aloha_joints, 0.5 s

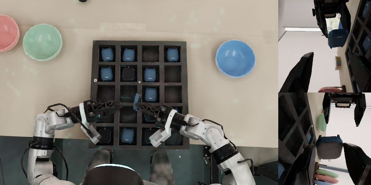R joints -30 -62 30 -13 -36 -37 -1, 254 -33 125, 33 92 -21, 3 21 98, 38. L joints -23 35 2 4 40 -70 -16, 253 35 138, 29 -96 0, 0 0 -100, 50. Camera 102 -36 987, 22 1 -97, 6 -100 0
[-0.409, 0.617, 0.039, 0.064, 0.707, -1.223, -0.273, 0.61, -0.532, -1.082, 0.527, -0.224, -0.626, -0.647, -0.025, 0.46]

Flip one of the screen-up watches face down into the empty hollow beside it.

[-0.406, 0.612, 0.039, 0.060, 0.706, -1.222, -0.274, 0.59, -0.417, -0.997, 0.507, -0.282, -0.712, -0.601, -0.182, 0.31]
